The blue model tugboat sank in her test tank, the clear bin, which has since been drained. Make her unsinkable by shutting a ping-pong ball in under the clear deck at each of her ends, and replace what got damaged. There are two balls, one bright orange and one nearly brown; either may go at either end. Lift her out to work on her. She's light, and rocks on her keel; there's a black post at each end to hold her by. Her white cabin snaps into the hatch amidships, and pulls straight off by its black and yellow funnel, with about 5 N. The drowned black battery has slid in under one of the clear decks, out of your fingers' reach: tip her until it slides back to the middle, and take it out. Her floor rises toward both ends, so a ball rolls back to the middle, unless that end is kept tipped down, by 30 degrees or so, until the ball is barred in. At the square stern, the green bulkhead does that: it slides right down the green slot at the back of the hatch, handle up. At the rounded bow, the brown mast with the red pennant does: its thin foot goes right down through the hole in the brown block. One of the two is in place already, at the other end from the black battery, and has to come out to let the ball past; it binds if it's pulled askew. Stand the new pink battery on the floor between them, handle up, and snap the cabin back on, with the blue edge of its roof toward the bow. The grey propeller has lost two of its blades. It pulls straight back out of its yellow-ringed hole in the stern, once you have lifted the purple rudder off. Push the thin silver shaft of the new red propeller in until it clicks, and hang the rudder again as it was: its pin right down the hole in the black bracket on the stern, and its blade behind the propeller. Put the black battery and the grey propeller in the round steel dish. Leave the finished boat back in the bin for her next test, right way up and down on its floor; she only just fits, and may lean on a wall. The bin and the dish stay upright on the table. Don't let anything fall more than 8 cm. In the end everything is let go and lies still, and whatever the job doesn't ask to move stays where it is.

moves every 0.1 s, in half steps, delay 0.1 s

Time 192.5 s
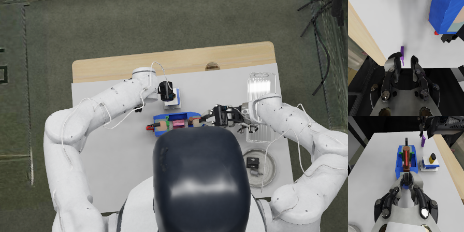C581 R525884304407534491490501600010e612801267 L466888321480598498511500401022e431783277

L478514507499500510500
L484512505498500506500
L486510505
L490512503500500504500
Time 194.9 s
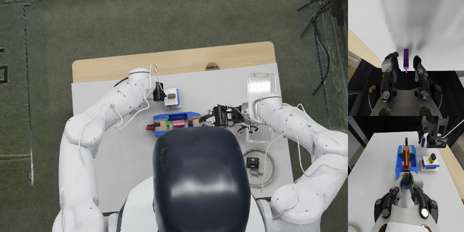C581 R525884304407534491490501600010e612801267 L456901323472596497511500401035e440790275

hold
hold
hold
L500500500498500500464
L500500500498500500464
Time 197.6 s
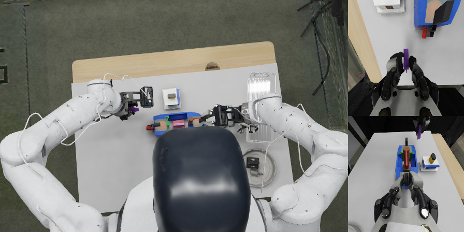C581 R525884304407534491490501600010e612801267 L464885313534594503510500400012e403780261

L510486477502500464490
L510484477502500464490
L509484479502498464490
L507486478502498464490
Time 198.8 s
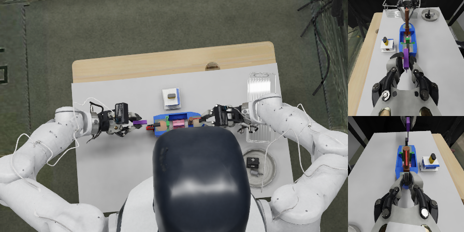C581 R525884304407534491490501600010e612801267 L473875300591541508509500400012e398787248

L510502499501500492490
L512504497501500492490
L510504497502500494490
L510506499
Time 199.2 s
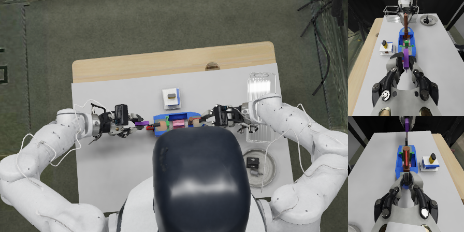C581 R525884304407534491490501600010e612801267 L475875299593535508509500400012e400790249

L512506501
L508504503
L504502502
hold
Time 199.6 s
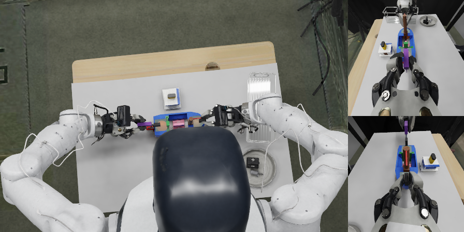C581 R525884304407534491490501600010e612801267 L477876299594534508508500400012e401791249

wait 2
L502506502500500502490
L504512500498500504490
L504510500
L502508498
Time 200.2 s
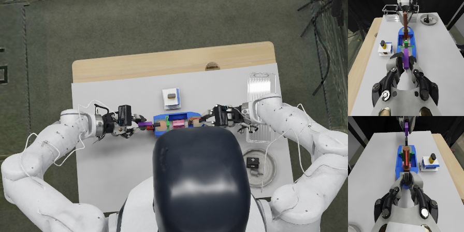C581 R525884304407534491490501600010e612801267 L477877300593536508509500400012e402791249

L500510498
L502512498
L504512500
L506512500
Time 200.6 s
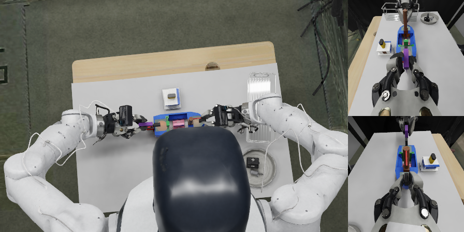C581 R525884304407534491490501600010e612801267 L478879299593536508509500400012e403793250

L504510500
L500510498
L500512498
L500516500
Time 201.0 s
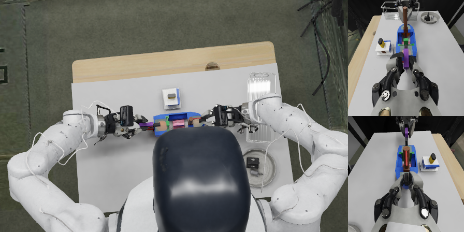C581 R525884304407534491490501600010e612801267 L478881299593536508509500400012e405794251

L500514500
L502514500
L502514500
L500508500
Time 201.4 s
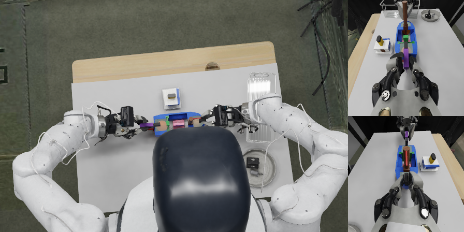C581 R525884304407534491490501600010e612801267 L478884300593536508509500400012e407796251

L500508498
L500510498
L500508500
hold
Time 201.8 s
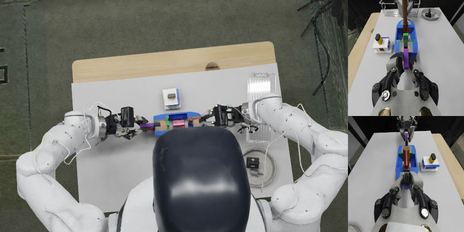C581 R525884304407534491490501600010e612801267 L478886300593536508509500400012e409797251

hold
hold
L500500498500502500526
L500500498500502500526
L500500500500500500521
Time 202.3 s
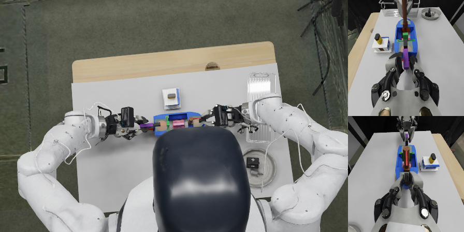C581 R525884304407534491490501600010e612801267 L478887299593536508508500400025e409798252

L500498502500500500505
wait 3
L498498502
L496498500
L480488499500500504500
L466478498
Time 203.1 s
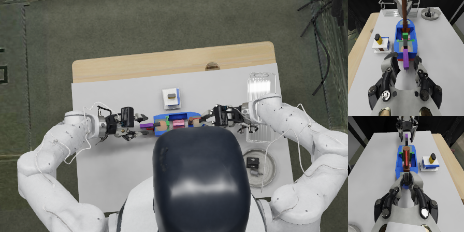C581 R525884304407534491490501600010e612801267 L478886299593536507508500400037e408796251

L468458504499498514500
L476446502498498524500
L497430512498498526500
L513432515498498530500
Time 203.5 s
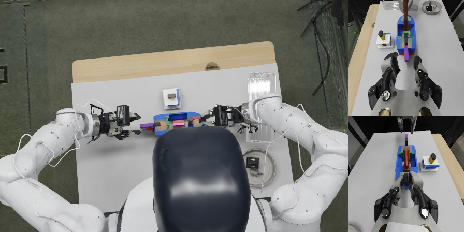C581 R525884304407534491490501600010e612801267 L472879299587549508510499400037e398787249

L538456531500500524500
L551480546501502520500
L538494533499502512500
L536502534502500506500
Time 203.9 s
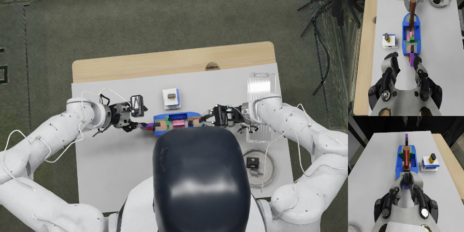C581 R525884304407534491490501600010e612801267 L478872306577564508511499401037e396781251

L539520541499500510500
L551520550499500510500
L551518554501500510500e552528538
L549520551499498510500e556528536
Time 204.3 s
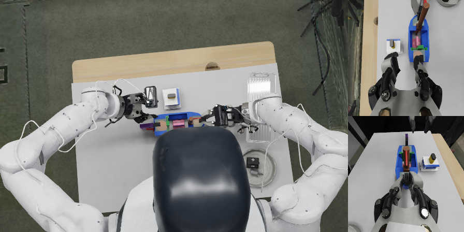C581 R525884304407534491490501600010e612801267 L487876314572569507511499401037e403785258

L547520547499498508500
L528512528
L520512525500500506500
L520518525500500506500
